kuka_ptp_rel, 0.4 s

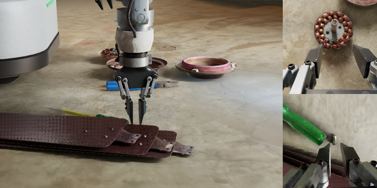R joints 8 46 -142 61 40 16 -5, 280 -541 19, 1 0 -100, 99 12 1, 17. L joints 10 -20 90 -128 -65 20 -32, 217 157 196, 30 -30 -90, -70 -71 0, 45. Camera 228 -1454 363, 7 95 -29, 100 -7 0

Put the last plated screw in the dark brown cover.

R: PTP_REL {A1 -1.18, A2 0.46, A3 0.44, A4 -1.20, A5 0.54, A6 0.22, A7 -0.26}
R: GRIP(17.3)
L: GRIP(46.2)
